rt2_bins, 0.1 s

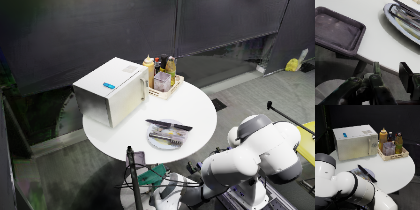R 262 374 33, 88 -33 -34, -20 -91 35, 30. Camera -372 732 1031, 67 -39 -63, -50 -86 0

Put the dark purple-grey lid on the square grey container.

0 129 125 129 141 130 123 169
